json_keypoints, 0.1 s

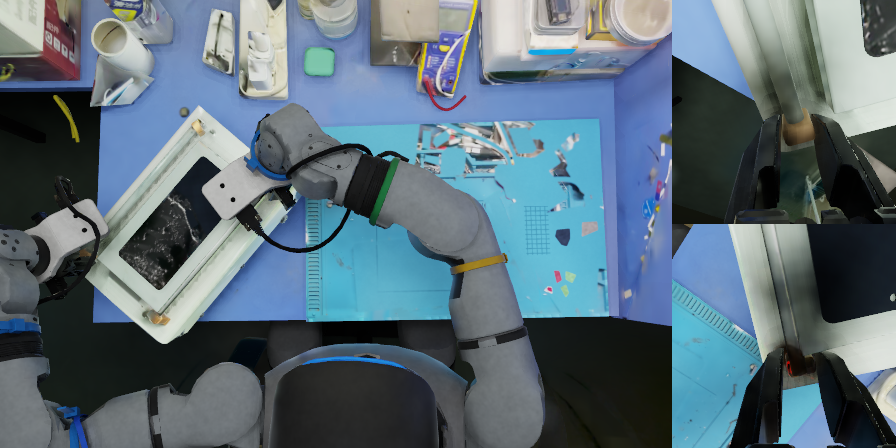R 253 125 145, -17 29 -94, 79 61 4, 21. L 162 368 145, 4 -11 -99, -83 -55 3, 20. Camera 146 8 847, 8 4 -100, 0 -100 -4
{"right": {"points": [274.4, 90.4, 257.3, 237.1, 112.8, 143.6, 269.8, 138.1, 145.4]}, "left": {"points": [157.0, 381.4, 264.0, 145.1, 357.2, 145.3, 178.8, 379.6, 144.3]}}

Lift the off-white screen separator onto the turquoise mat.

{"right": {"points": [276.3, 88.6, 264.1, 250.1, 119.6, 150.8, 266.0, 131.7, 152.2]}, "left": {"points": [156.8, 382.4, 272.0, 155.5, 364.6, 152.9, 172.2, 375.7, 152.8]}}
